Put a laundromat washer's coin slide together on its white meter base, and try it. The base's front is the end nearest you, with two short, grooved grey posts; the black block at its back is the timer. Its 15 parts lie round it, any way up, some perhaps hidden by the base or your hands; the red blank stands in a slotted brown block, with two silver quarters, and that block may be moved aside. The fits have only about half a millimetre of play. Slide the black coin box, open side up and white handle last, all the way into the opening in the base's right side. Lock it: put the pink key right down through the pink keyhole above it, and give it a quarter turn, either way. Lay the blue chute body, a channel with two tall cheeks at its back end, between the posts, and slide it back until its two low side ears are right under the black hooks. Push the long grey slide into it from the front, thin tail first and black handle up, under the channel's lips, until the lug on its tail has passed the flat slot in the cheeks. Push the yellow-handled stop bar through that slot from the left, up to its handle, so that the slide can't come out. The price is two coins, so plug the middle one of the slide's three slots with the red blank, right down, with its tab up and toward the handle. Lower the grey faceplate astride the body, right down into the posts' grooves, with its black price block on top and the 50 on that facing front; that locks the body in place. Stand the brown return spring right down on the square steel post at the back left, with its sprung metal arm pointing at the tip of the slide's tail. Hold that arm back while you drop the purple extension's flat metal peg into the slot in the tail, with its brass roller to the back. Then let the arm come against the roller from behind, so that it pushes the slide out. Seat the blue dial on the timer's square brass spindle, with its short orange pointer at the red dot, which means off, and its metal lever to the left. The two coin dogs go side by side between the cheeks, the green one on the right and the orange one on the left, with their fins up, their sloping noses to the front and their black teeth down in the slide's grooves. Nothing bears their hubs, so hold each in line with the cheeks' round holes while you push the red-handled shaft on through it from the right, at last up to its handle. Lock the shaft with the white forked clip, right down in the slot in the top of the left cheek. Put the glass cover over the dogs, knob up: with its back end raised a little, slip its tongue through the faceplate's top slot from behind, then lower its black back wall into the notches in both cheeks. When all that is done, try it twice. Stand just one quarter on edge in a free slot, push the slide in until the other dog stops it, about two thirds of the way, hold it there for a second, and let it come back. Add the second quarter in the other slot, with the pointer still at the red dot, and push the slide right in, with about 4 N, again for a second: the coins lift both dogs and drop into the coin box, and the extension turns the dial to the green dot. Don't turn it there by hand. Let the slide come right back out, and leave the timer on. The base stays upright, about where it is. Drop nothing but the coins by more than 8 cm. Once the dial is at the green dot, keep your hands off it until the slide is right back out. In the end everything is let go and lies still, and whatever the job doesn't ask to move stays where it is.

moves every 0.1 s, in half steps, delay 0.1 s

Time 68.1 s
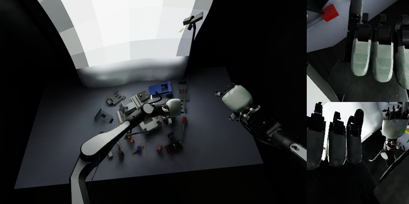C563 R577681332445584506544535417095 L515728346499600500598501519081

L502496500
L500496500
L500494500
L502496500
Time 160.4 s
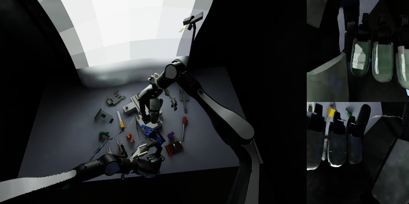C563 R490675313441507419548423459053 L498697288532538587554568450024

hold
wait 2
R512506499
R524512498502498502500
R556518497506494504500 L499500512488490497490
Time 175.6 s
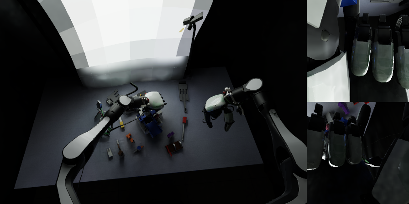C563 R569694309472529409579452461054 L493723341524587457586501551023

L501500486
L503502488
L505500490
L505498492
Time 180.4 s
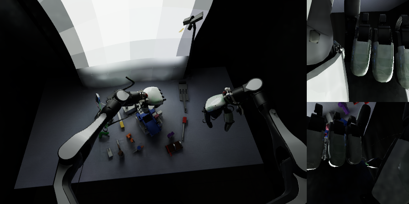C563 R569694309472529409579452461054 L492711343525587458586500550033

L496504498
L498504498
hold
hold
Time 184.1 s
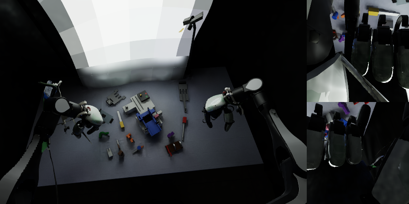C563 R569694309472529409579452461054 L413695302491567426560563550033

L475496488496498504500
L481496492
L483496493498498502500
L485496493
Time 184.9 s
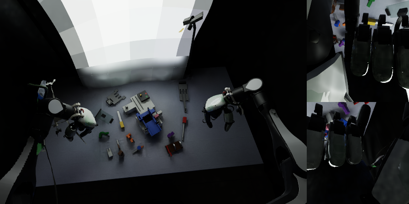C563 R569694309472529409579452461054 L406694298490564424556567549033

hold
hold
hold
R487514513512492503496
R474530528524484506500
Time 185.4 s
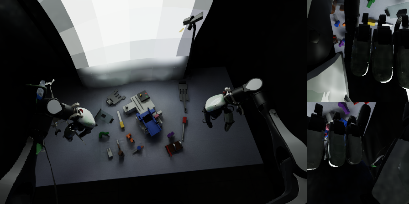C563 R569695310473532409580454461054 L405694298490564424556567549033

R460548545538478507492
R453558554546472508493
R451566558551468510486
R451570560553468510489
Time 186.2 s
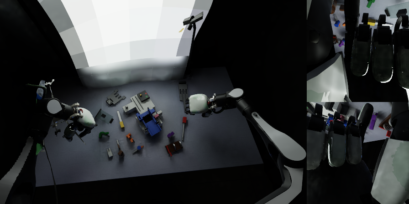C563 R553716335496585447597492479033 L405694298490564424556567549033

R455584554547468510500
R453588554547468510500
R468562525524482506500
R484538497
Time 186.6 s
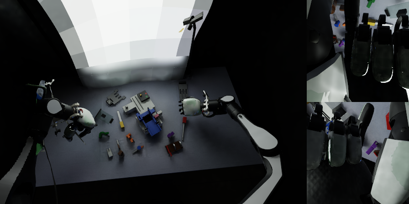C563 R545729348498598481600502499030 L405694298490564424556567549033

R495512494
hold
hold
hold
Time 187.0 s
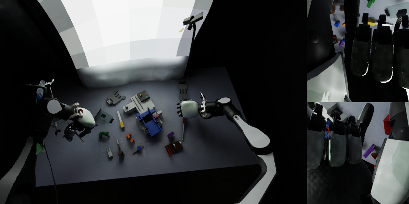C563 R544732348498598481600503501030 L405694298490564424556567549033

hold
R500504502
R500506504
R497520512
R497530514
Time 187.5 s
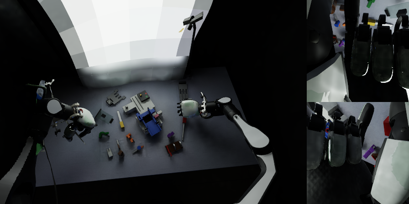C563 R544732349497598481600503501030 L405694298490564424556567549033

R495532514
R494522505
R492518505
R494518505
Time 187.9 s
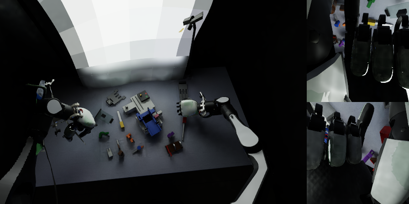C563 R544736351497598481600503501030 L405694298490564424556567549033

R495518508
R496518504
R496516504
R496518504
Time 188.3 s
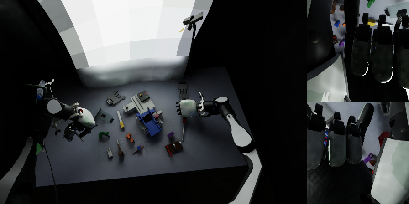C563 R544739353498598481600503501030 L405694298490564424556567549033

R496514504
R494510500500500500472
R494506498500500500472
R496506498498500500485
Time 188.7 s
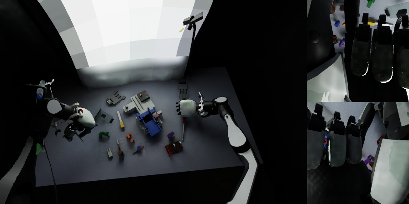C563 R544740353497598481600503500007 L405694298490564424556567549033

R498506498
R496504498
R496504496
R496504498
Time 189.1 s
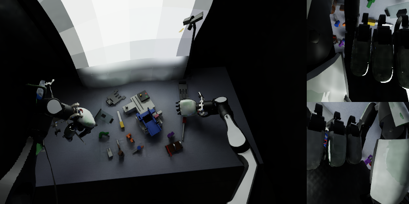C563 R544740354497598481600503500007 L405694298490564424556567549033

R498504498
R498504498
R498504498
R498504498
R498504498
hold
R494498501502504500496
R488494503502510500496
R484492501500518500496
R480492498500524500496
R478492496500526500496
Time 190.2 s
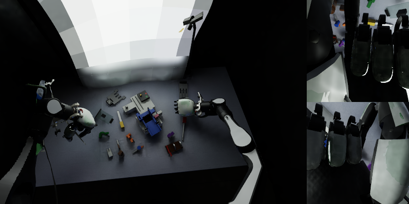C563 R541740355495598482599503489007 L405694298490564424556567549033

R480492494500528502496
R480494494500528502496
R480494494500528502497
R480494494500528502497
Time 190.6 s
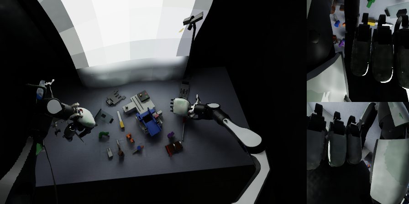C563 R537740354492598484596503472007 L405694298490564424556567549033

R481494492500528502497
R481494492500528502497
R481494490498528502497
R477498486496528502497
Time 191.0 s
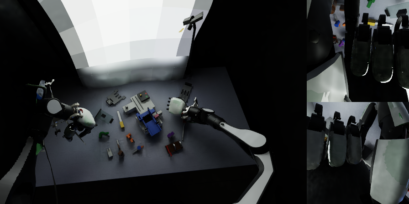C563 R533740354489599487589503454006 L405694298490564424556567549033

R471500484496526504497
R473500482496524504497
R477498482496522504497
R477498482496520506497
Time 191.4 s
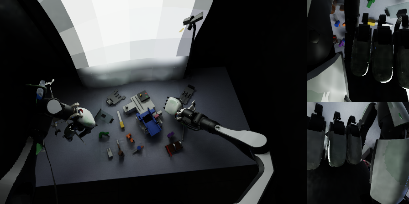C563 R530740352488599490579503438006 L405694298490564424556567549033

R479500482498520506497
R482498480498520506497
R484498479498520506498
R487498485498514506498
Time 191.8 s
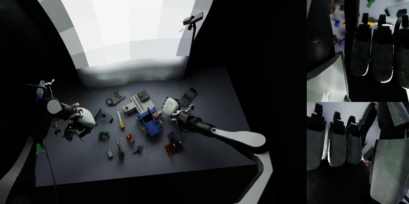C563 R528740349487599492570503429006 L405694298490564424556567549033

R491500485498510506498
R497500486498510504498
R501502486498512502498
R503504486498510502498
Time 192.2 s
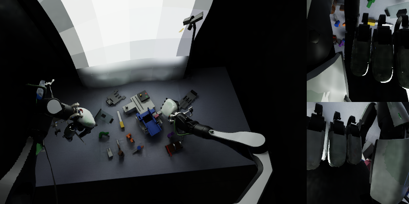C563 R527740348485599492566504425006 L405694298490564424556567549033

R501504490498506502498
R501502492
R502502494
R502502494
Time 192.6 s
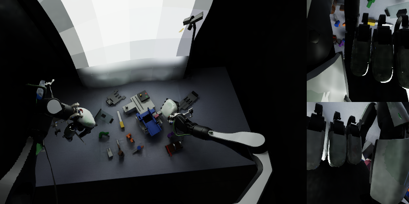C563 R527740347485599493564504423006 L405694298490564424556567549033

R502502494
R502502494
R502502496
R502502498
R502502498
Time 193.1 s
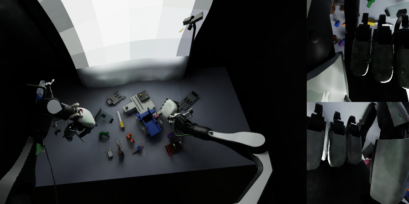C563 R527740346485598492564504423005 L405694298490564424556567549033

hold
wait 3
R502502500500500500521
R502502500500500500521
R502502500500500500515
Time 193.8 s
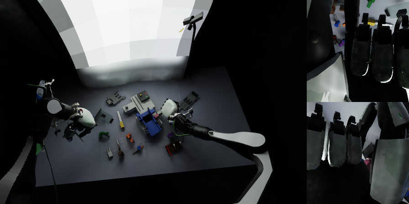C563 R527740346484598491563504423009 L405694298490564424556567549033

R501496506504500498509
R502496504502500500507
R502498504502500500506
R502498504502500500505
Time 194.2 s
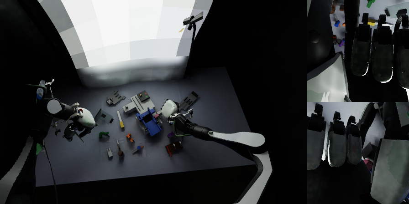C563 R526740346484598491564504423016 L405694298490564424556567549033

R502498502502500500505
R502494504502500500505
R503488508
R500480504
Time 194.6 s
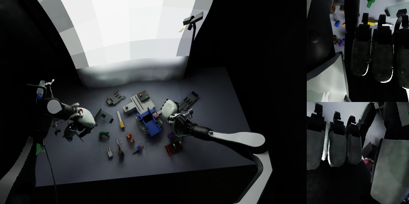C563 R527740346484598491564504423017 L405694298490564424556567549033

R494472501
R483454493
R473440486
R479454490
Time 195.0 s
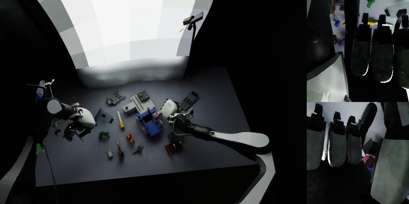C563 R525735343486599490564502423017 L405694298490564424556567549033

R488474501504502504500
R498488506
R500492506
R498492504
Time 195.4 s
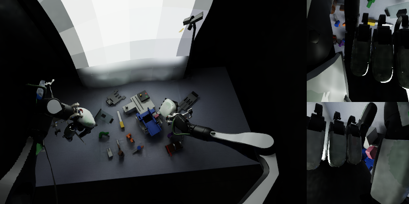C563 R524732343484598491563503423017 L405694298490564424556567549033

R498492506
R500494504
R500496504
hold
hold
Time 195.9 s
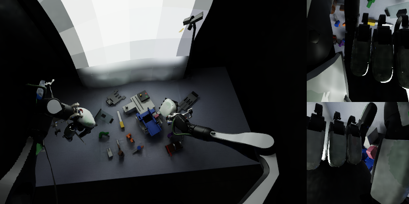C563 R524732343484598492563504422017 L405694298490564424556567549033

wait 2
R504490518504500502507
R507480535510500505507
R515464563515500509514
R523454582519500512513
R531452585520496506520
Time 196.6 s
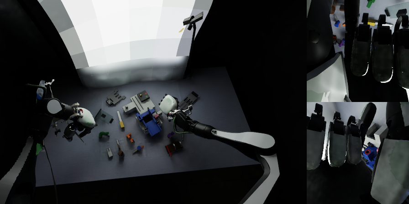C563 R523726352475597499563515424024 L405694298490564424556567549033

R536456579518494503517
R529470559512496503513
R534480553506494499518
R534488551502490498516
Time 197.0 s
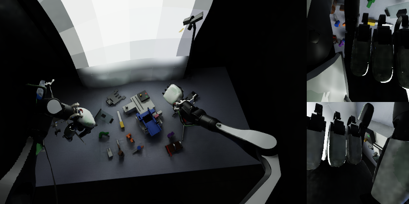C563 R526720362470595504566524428037 L405694298490564424556567549033

R554502551501490492518
R569514544497492488514
R577524535493498483512
R580528527490502481509
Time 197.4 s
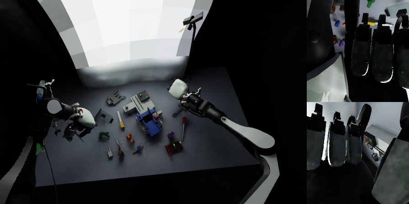C563 R535721369472596499571520432050 L405694298490564424556567549033

R569526520491502483507
R557520517493502485505
R545518510493504489505
R537516509495502492505
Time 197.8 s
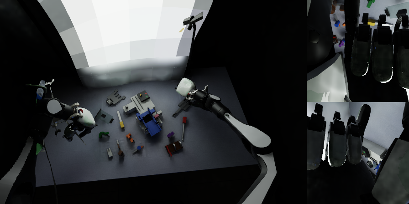C563 R548725373482598492571507430054 L405694298490564424556567549033

R528514504495502494500
R524512504497502494500
R518510503
R514510501498502496500
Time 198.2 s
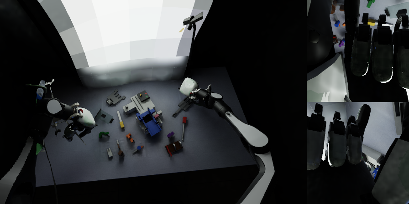C563 R553727373485598489570503429054 L405694298490564424556567549033

R514508501496502496500
R514508501
R516508503498502496500
R510506501
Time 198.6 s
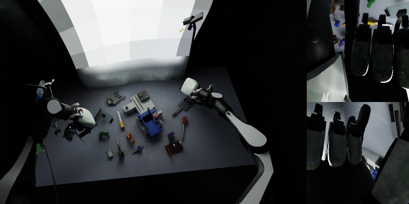C563 R556728373486598487570500428054 L405694298490564424556567549033

R504504500
hold
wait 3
R504512504
R507522509
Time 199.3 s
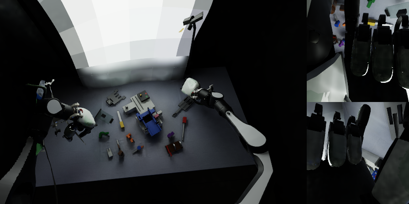C563 R556729374487598487570500428054 L405694298490564424556567549033

R513536513498498500500
R513544517
R511540515
R505536510
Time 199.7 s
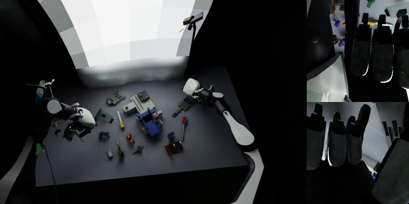C563 R559735376487598486570499428054 L405694298490564424556567549033

R498522504500498500460
R496510500500498500460
R496502500500500502460
R498502500500500502461
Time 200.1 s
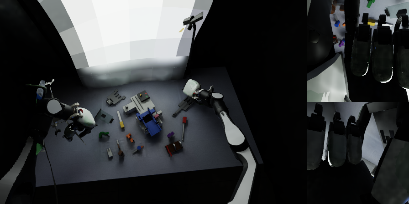C563 R560738377487598486570499429043 L405694298490564424556567549033

R498502500500500500461
R498502500500500500461
R496496500
R498492502
R500480502
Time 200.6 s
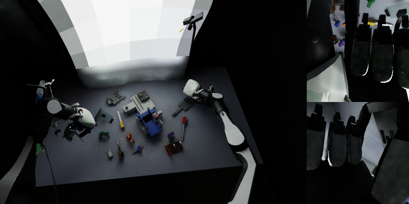C563 R560738377488598486570499428043 L405694298490564424556567549033

R500472502
R502448504
R505432506
R509446507
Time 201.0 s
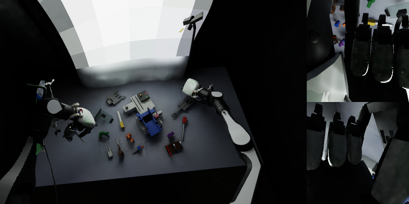C563 R558732377488598484571498429043 L405694298490564424556567549033

R513468507
R510488503
R504494502
R502496502
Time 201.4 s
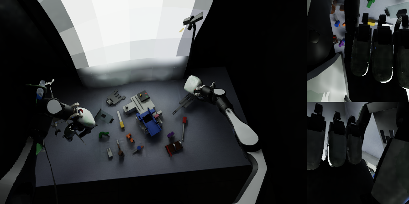C563 R560729377488598486570498429043 L405694298490564424556567549033

R502496502
hold
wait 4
R498500502502506500490
R496502506502512502490
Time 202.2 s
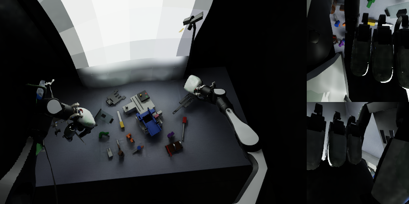C563 R560728378487598487569500428043 L405694298490564424556567549033

R491504509498530502490
R489504513498542500490
R479502510500554500490
R470504502498560502490
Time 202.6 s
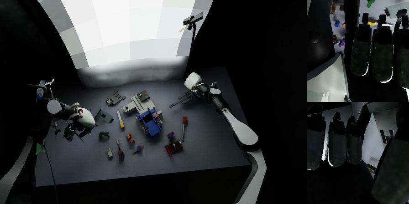C563 R561727381484598492546500411043 L405694298490564424556567549034

R461504483494564503490
R458502474496564500490
R449502460496560498490
R436508447494562500490
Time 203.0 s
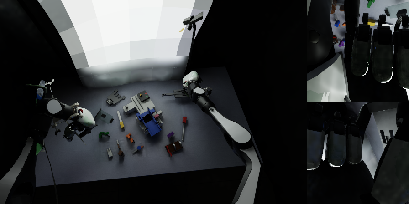C563 R557728376479598498502498400043 L405694298490564424556567549034

R421514435494560500490
R409518430496558500490
R400518423498552498490
R396516419500550496490
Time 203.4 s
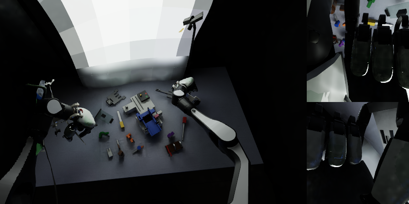C563 R543730363478597504461495408043 L405694298490564424556567549034

R397512415502546494490
R397508411505544492490
R430504444502524494490
R464502477500506496490
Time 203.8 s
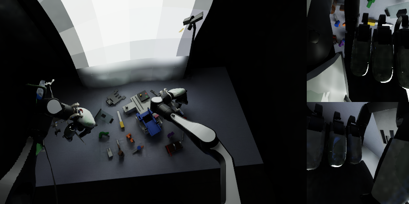C563 R527732348483598512436498423043 L405694298490564424556567549034

R492498499
R508494503
R504496502
hold
